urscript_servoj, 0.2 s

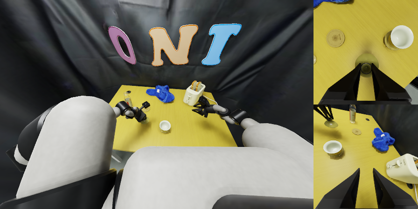R joints 19 67 9 -127 21 9 -39, 497 -215 196, 54 63 -56, 84 -46 28, 33. L joints -16 59 -37 -119 33 47 -14, 469 160 118, 34 -37 -86, -75 -66 -1, 27. Torso joints 700. Base. Camera 62 61 679, 70 0 -72, 1 -100 0
servoj([0.3323, 1.1658, 0.1620, -2.2192, 0.3597, 0.1613, -0.6802]) # right
rq_move(161) # right
servoj([-0.2725, 1.0256, -0.6492, -2.0804, 0.5678, 0.8119, -0.2526]) # left
rq_move(177) # left
set_torso([0.700])
set_base([0.000, 0.000, 0.0000])

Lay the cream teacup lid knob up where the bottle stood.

servoj([0.2996, 1.1666, 0.1090, -2.1894, 0.2849, 0.0851, -0.7269]) # right
rq_move(158) # right
servoj([-0.2425, 1.0591, -0.6044, -2.0437, 0.5996, 0.7692, -0.2453]) # left
rq_move(255) # left
